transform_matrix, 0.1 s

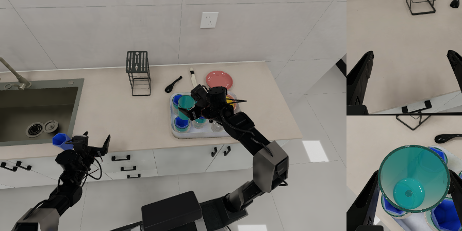R 401 -197 241, 77 44 -47, 49 -87 0, 72. L 395 202 160, 89 -39 -24, -41 -91 0, 95. Camera -3 -3 869, 49 -16 -85, -28 -96 2
right matrix: 0.409 0.495 0.767 0.401 0.233 -0.869 0.436 -0.197 0.882 0.000 -0.471 0.241; gripper: 0.072
left matrix: 0.218 -0.407 0.887 0.395 -0.101 -0.914 -0.394 0.202 0.971 -0.004 -0.241 0.160; gripper: 0.095

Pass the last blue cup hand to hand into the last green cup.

right matrix: 0.417 0.431 0.800 0.395 0.203 -0.902 0.380 -0.207 0.886 0.004 -0.464 0.242; gripper: 0.031
left matrix: 0.229 -0.309 0.923 0.398 -0.078 -0.951 -0.299 0.243 0.970 -0.004 -0.242 0.154; gripper: 0.096
